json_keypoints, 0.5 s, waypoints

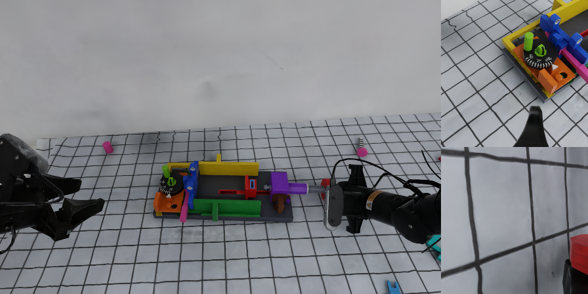R 391 -213 26, 70 23 -68, 71 -6 70, 13. L 276 274 207, 60 -49 -63, -63 -78 1, 59. Camera 24 39 577, 69 2 -72, -1 -100 -4
{"right": {"points": [307.7, -240.6, 107.2, 379.3, -211.7, 13.9, 403.0, -213.8, 37.4]}, "left": {"points": [203.7, 333.4, 282.1, 251.0, 243.6, 206.8, 300.8, 305.1, 206.4]}}

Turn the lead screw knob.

{"right": {"points": [307.2, -242.0, 107.2, 384.4, -214.2, 19.1, 398.4, -215.3, 33.4]}, "left": {"points": [204.7, 334.3, 282.1, 250.7, 243.9, 206.6, 301.7, 305.5, 206.1]}}
